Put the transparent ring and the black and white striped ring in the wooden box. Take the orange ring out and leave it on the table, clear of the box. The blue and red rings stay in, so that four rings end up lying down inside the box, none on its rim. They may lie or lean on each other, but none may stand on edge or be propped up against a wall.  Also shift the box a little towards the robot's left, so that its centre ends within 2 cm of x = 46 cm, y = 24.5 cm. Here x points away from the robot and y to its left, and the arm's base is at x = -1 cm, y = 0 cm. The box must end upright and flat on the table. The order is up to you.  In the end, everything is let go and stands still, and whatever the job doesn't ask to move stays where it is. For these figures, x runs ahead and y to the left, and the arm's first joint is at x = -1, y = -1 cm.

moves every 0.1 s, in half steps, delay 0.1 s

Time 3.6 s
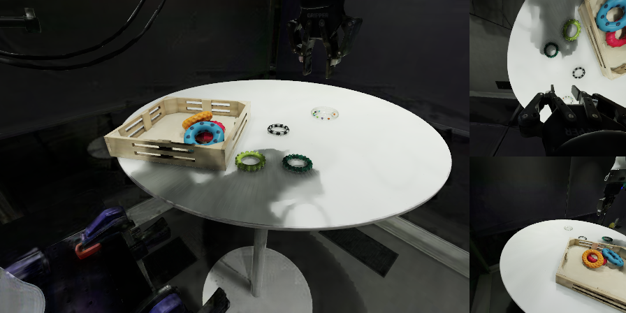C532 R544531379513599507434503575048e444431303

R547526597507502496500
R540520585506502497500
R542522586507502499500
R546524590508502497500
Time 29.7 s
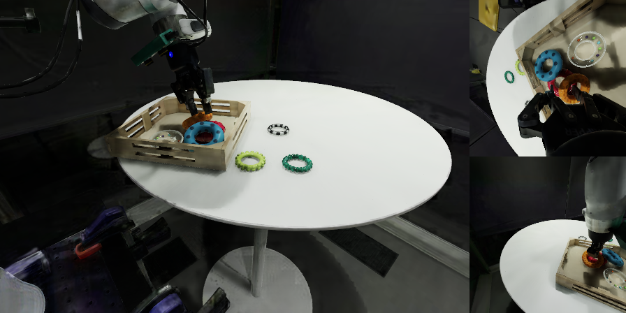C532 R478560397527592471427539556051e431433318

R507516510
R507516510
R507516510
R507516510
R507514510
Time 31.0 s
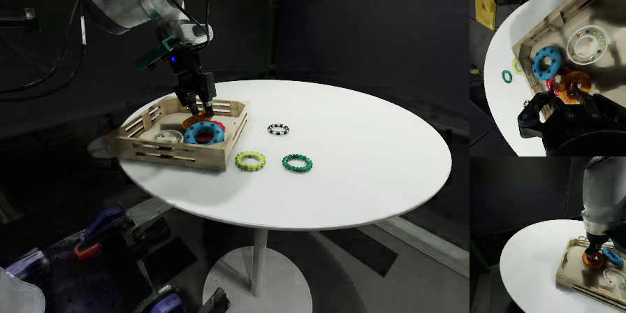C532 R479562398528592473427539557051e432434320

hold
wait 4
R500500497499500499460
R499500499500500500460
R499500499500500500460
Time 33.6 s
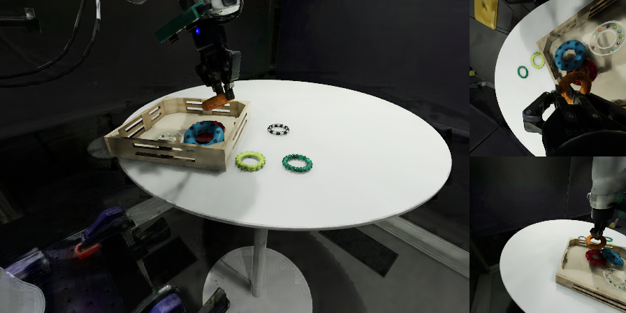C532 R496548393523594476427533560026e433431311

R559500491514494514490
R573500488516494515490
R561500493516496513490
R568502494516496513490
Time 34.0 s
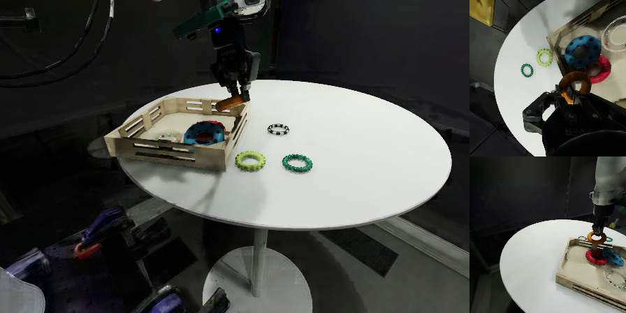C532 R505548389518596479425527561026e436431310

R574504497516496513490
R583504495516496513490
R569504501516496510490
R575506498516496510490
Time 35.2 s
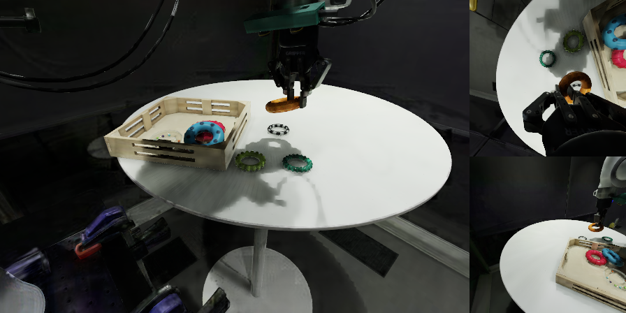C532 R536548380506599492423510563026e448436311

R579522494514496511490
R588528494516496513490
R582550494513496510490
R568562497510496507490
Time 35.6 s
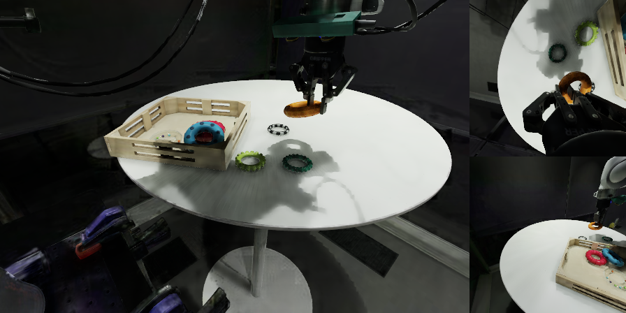C532 R547551377503600496423505563026e454440313

R551566503509496506490
R540560511509496503490
R535542515510498499490
R530532515510498499490
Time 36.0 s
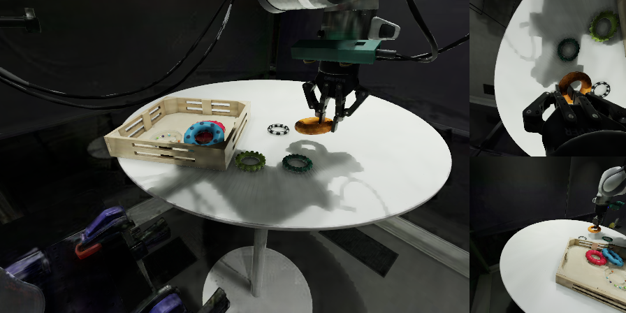C532 R552561375499600495422502563026e461445316

R523524514510498499490
R521520513510498499490
R518520513510498499490
R518518513511498497490
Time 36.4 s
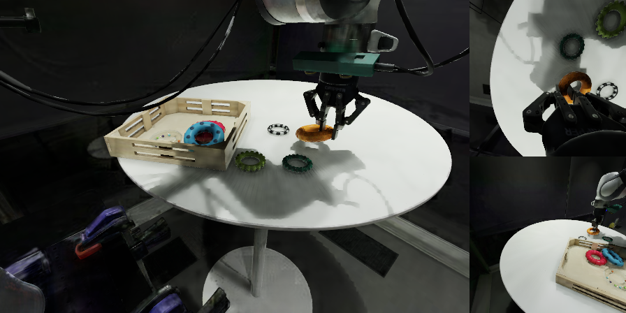C532 R554565375499600495422502563026e463447318

R517518511511498497490
R517518511511498500490
R516518510511498500490
R516512510511498500490
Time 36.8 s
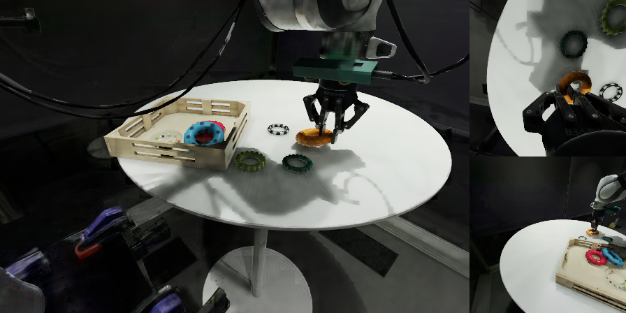C532 R554568375499600495422502563026e464449318

R516506510510498499490
R516500510510498499490
R516500510510498499490
R516500510510498499490
R516500510510498499490
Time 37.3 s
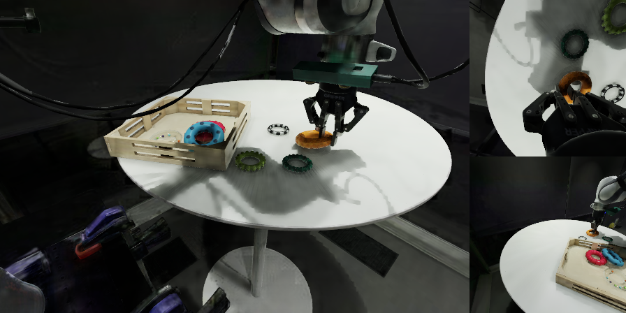C532 R554569375499600496422502563026e464449318

R513500507510498499490
R509500506506498500490
R504500504
R499500504
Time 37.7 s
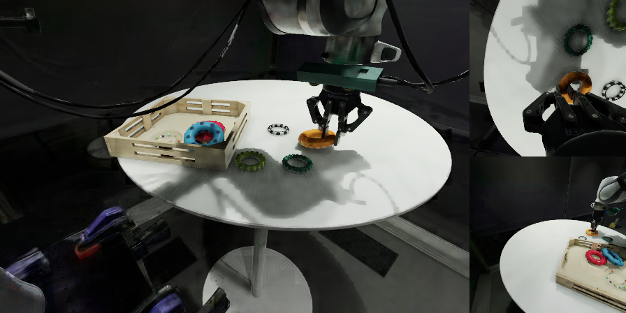C532 R556569376500600500422500562026e465449318

R497500506
hold
hold
hold
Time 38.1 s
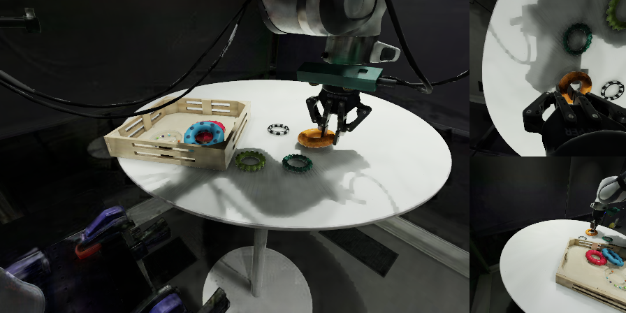C532 R556569377500600500422500562026e465449318

hold
R500500497500502500517
R500500497500502500517
R500500497500502500517
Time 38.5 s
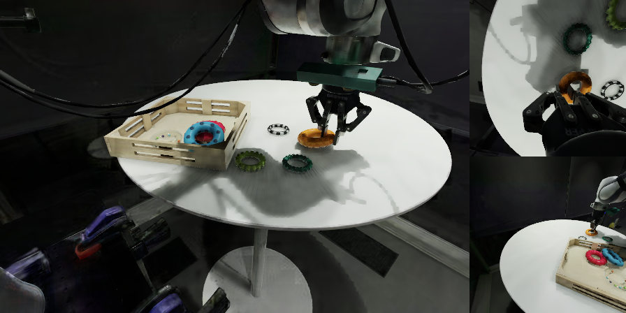C532 R556569377500600500422500562030e465449318

R500500497500502500509
hold
hold
hold
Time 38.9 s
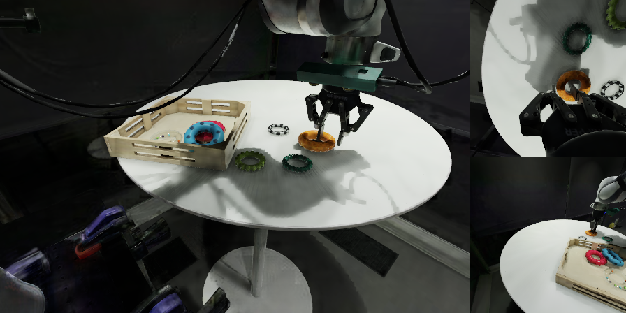C532 R556569377500600500422499562043e465449318

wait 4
R499470501
R496442504
R475428520499500499492
R449424534499500501492
R427428546497500503494
R435448534
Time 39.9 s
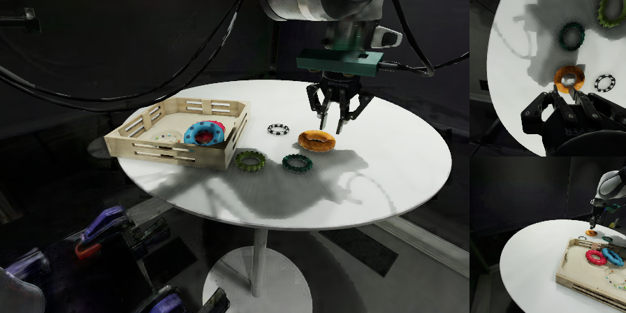C532 R555562381501600502422500563034e463447317

R427468534
R421484534494498503500
R413492540494498503500
R422492530493498501500
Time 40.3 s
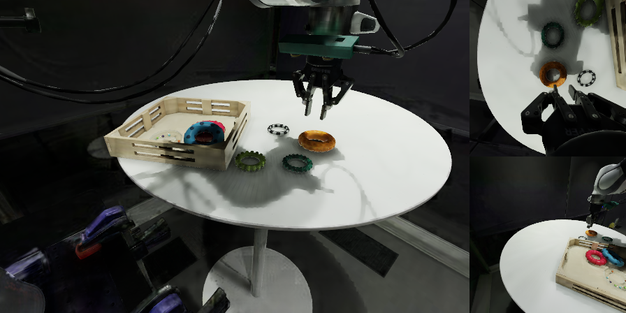C532 R547558389500600503422499563034e459445318

R422490533494498500500
R427488529494500500500
R431486527
R437486524494498497500
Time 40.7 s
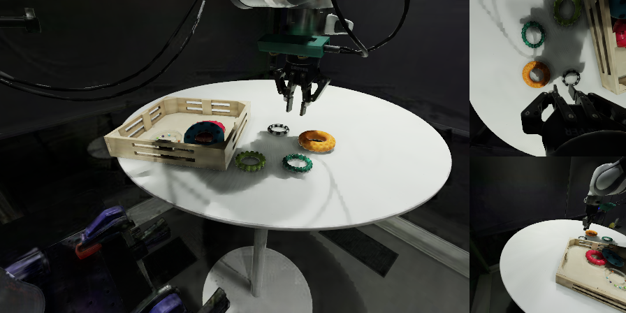C532 R538558397499600503422497563034e456444320

R448488513494498497500
R456490507494498497500
R463490500494498497500
R467490499494498497500
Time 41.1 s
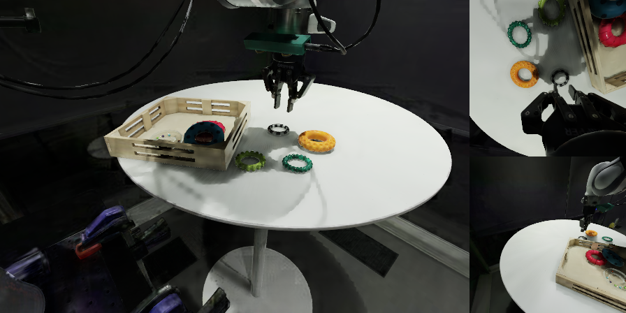C532 R531558403499600502422497563034e454444322

R470490499494498497500
R470490499494498497500
R472492497494498497500
R472492497494498497500
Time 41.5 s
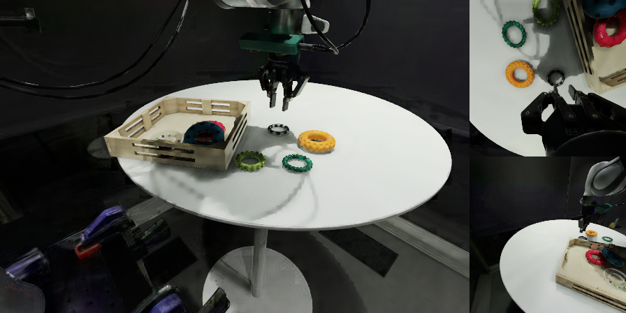C532 R529558405498600502422497563034e453444322

R473492496494498497500
R477492492494498497500
R483492489496498496500
R486490486496498496500
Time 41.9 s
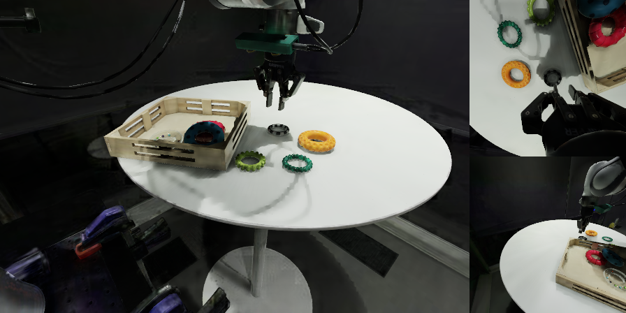C532 R527558406498600502422497563034e453444323

R487490485496498496500
R489490486496498496500
R489490486496498496500
R489490489
R491492492
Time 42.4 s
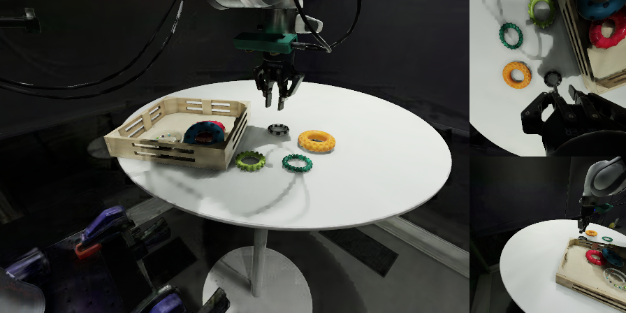C532 R526558405499600501422499563034e452443322

R494496494
hold
hold
R504504501
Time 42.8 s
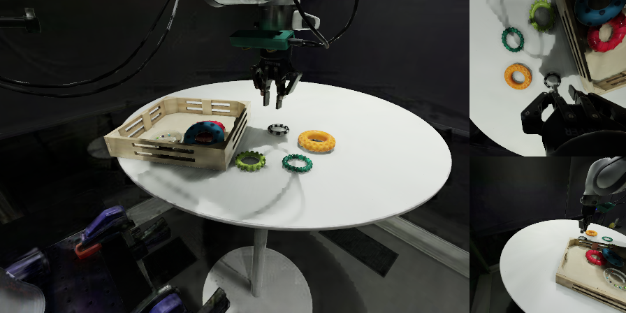C532 R525557404500600500422500562034e451442321

R503502503
R504502504
R503502503
R503502503
R503502503
R504502501
R504502501
R503502503
R503502503
R503502503
R503502503
R503502503
R503502503
R504524504
R506544508
R506560508
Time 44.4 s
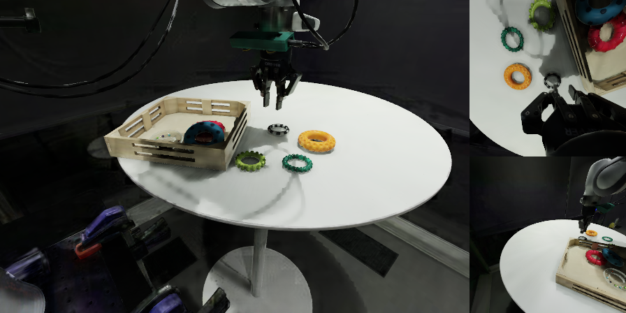C532 R525558404500600501422500562034e452442322

R506564508
R504554507
R504542507
R503530506
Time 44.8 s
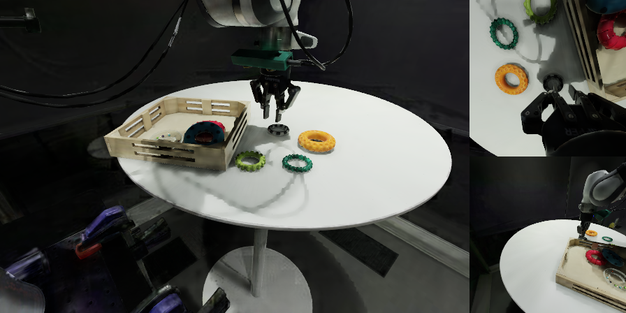C532 R525567405500600500422500562034e454446325

R503522506
R501516504
R500514503
R499514501
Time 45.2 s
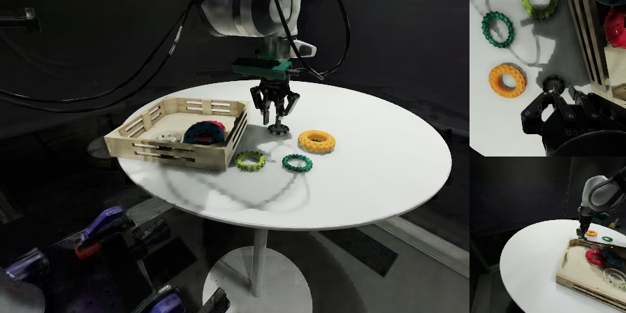C532 R525571405500600500422500562034e455447326

R500510500
R500510500
R500508500
R500508500
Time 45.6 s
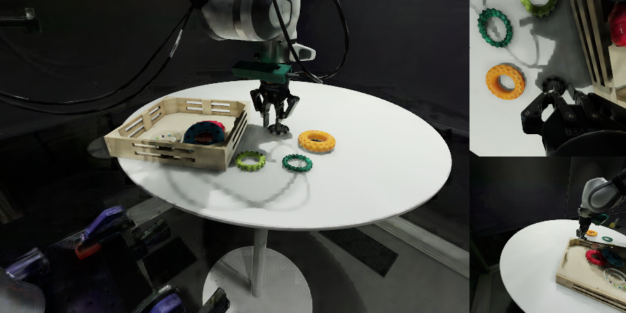C532 R525573405500600500422500562034e456448327

R500508500
R500504500
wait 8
R497504500
R497504500
R497502500500500500488
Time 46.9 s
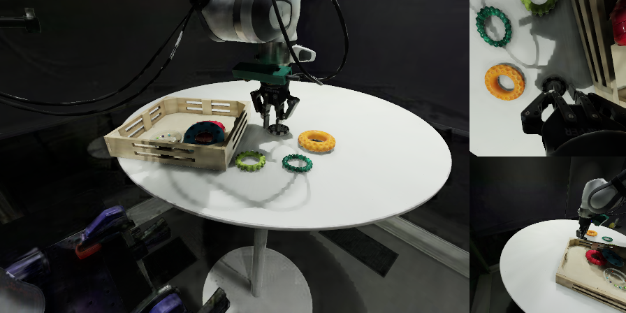C532 R526574405500600500422500562034e456448327

R497502500500500500488
R497502500499500501469
R494504500499500501478
R494504500499500501479
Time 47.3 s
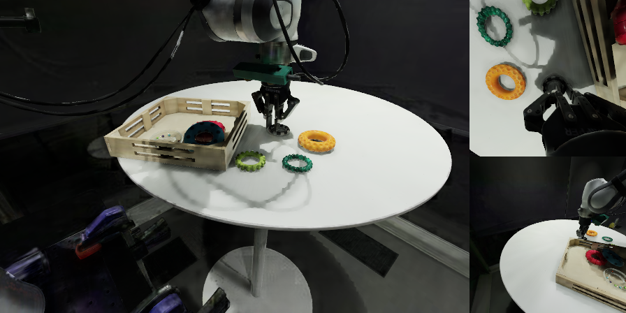C532 R526573405501600501422500563017e456448327

R492504500499500501488
R492504500499500501489
R492504500499500501489
R492504500
R492504500
R492504500
R492504500
R492474500
R490444501
R472402506
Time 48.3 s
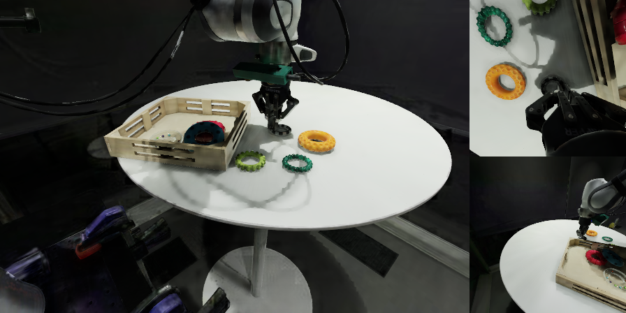C532 R526573406501600501422500563011e456448326

R453362507
R428364508
R408384508
R397414505
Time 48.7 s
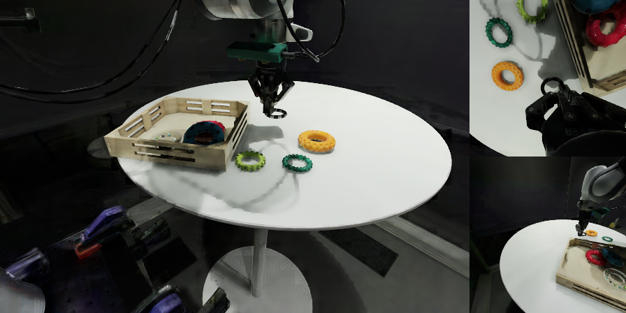C532 R521560410500600502422499563011e452444324

R414448493
R415468489
R415476489
R407478492
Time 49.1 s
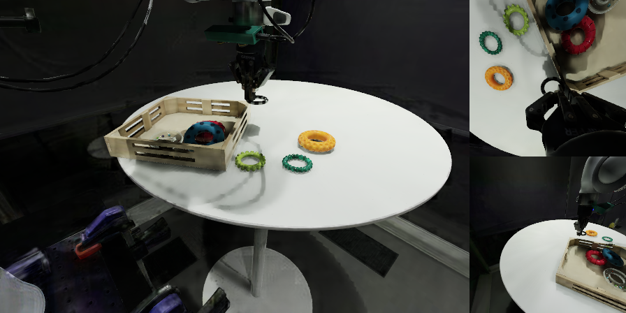C532 R509555414499600502422498563011e446440322

R421476492
R418474495
R417474496
R409474498
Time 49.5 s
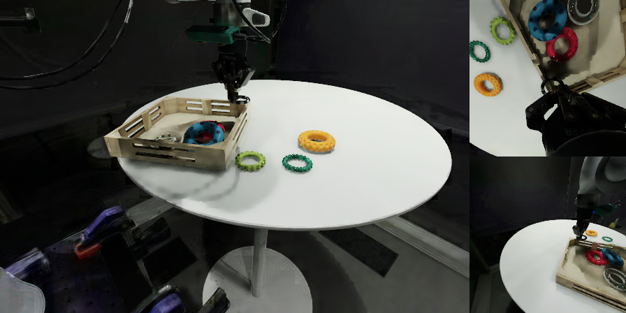C532 R496555416498600500422498563011e442438321

R425476496
R424482498
R422490499
R417496502
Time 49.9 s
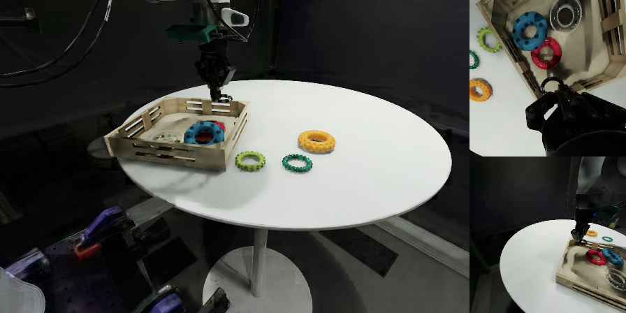C532 R484555419498600500422498563011e439437321

R432494498
R443514498
R456530493
R466540492
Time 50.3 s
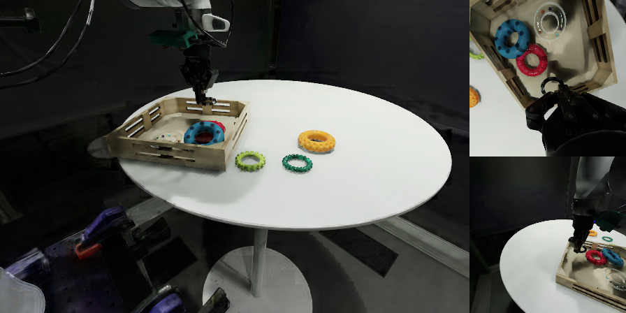C532 R473558421498600500422499563011e436436322

R470544493
R480532497
R490526499
R497520497
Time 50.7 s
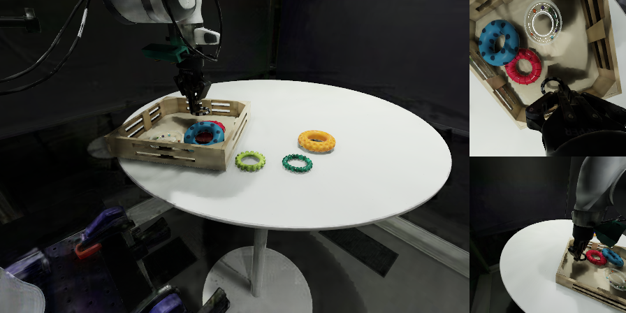C532 R468565421498600500422499563011e436437324

R501516496
R501514496
R501512496
R501512496
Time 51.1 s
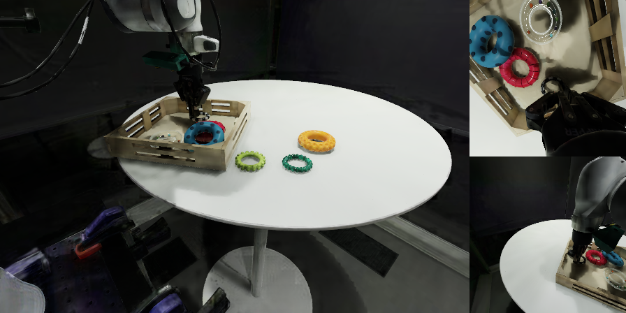C532 R468569421498600500422499563011e437439325

R503510494
R503510494
R504504496
R504498496
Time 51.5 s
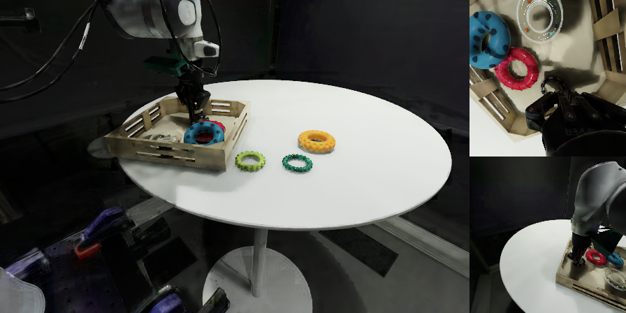C532 R468572421498600500422499563011e437440327

R504494496
R504494496
R504494496
R503494494
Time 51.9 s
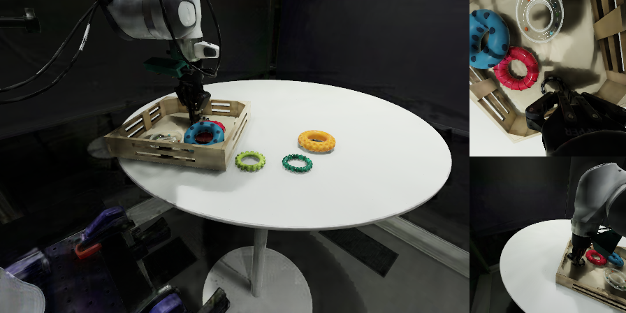C532 R468573421498600500422499563011e438440327

R503494494
R503494494
R501494493
R501494493
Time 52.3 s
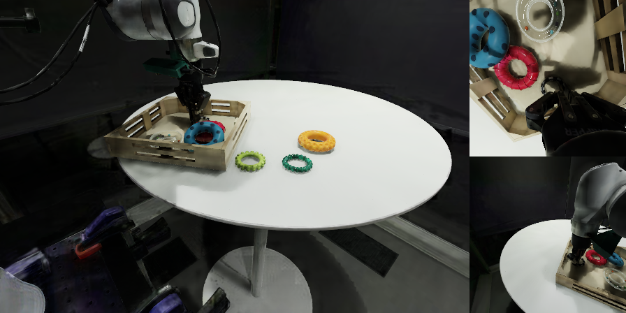C532 R468573421500600500422500563011e437440327

R500494494
R500494497
R499494499
R499496499
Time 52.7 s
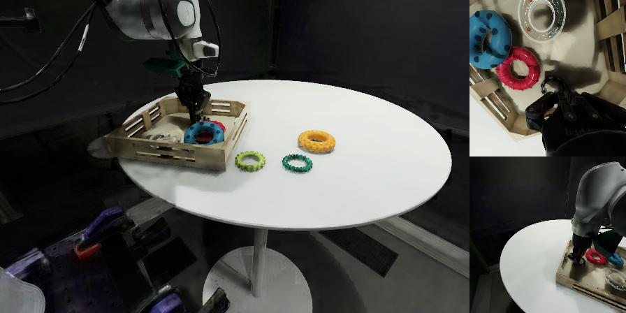C532 R468572421500600500422500563011e437439327

R499498499
R499500501
R499500501
hold
R499500501500500500520
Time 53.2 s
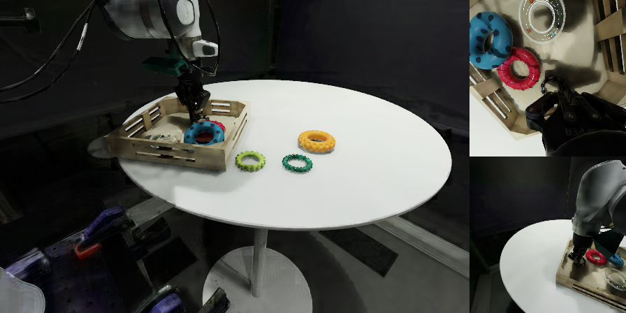C532 R468572420500600500422500563011e437439326

R501500501500500500520
R501500501500500500519
R501500501500500500510
hold
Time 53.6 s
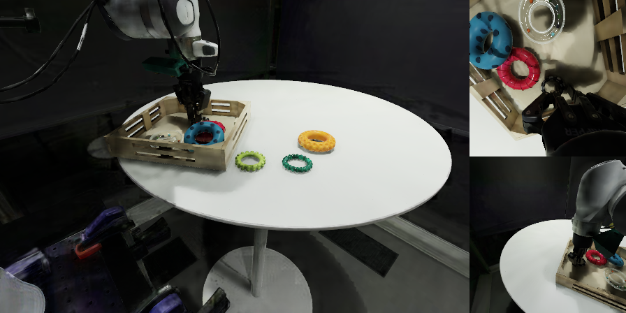C532 R468572420500600500422500563030e437439326

hold
hold
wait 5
R493478507500500500469
R483456511500500500469
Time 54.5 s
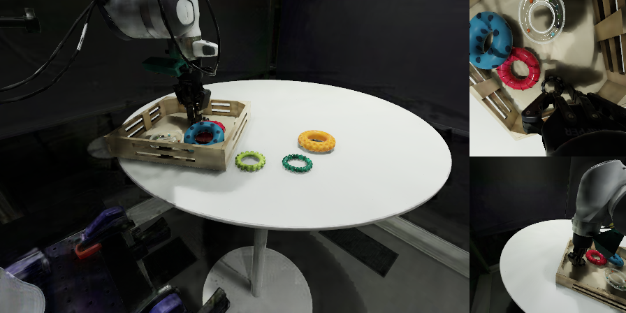C532 R468572421500600500422500563029e436439326

R459456527500500500473
R434466536499500501483
R428480536496500501492
R424494537
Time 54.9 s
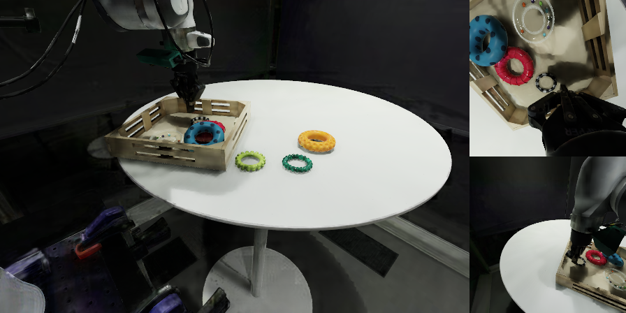C532 R464566425501600502422499563000e434438325

R430500540
R449504537
R466510537
R480512534
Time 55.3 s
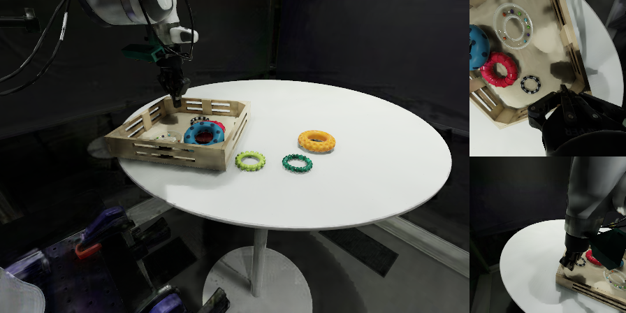C532 R454564430501600502422500563001e432438327

R489514534
R489514534
R486514534
R482514538
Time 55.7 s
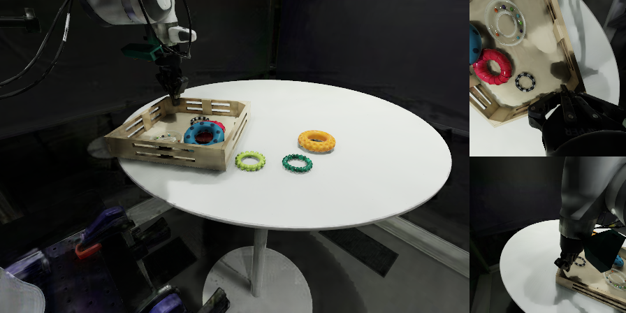C532 R452564433501600502422500563001e432440329

R479512544
R479512547
R478512548
R478512545
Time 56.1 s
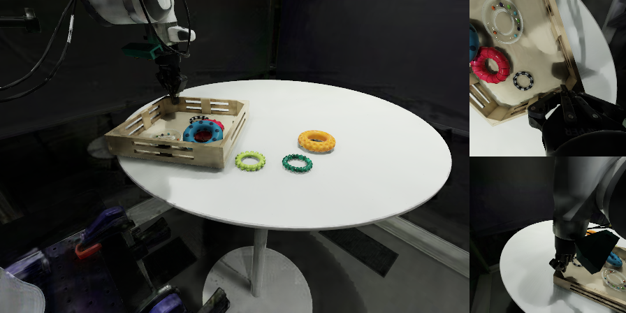C532 R451564437502600501422500563000e432442332

R482514535
R485512533
R483512531
R483512531
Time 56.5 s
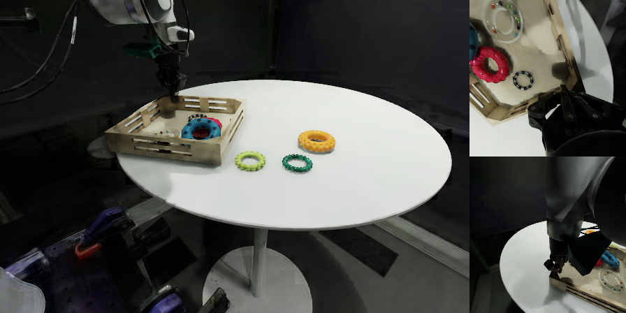C532 R450565441502600501422500563000e432444334

R482512533
R482512530
R483512526
R486512520
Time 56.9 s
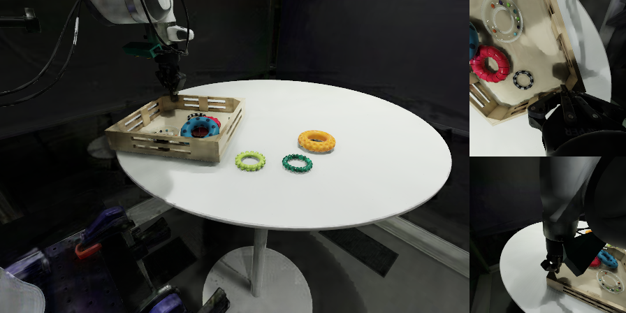C532 R449565443502600501422500563000e431445336

R487512516
R489512514
R487512513
R489512511
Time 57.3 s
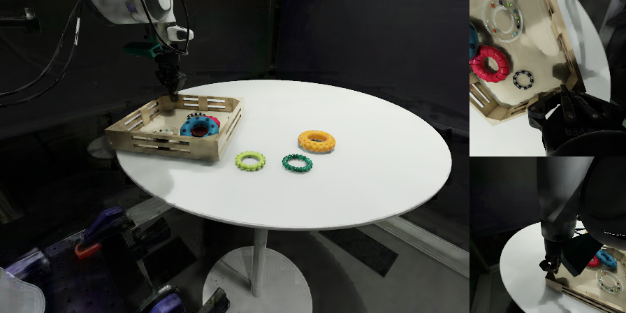C532 R448565444501600501422501563000e432446337

R492508509
R494506506
R499500501
hold
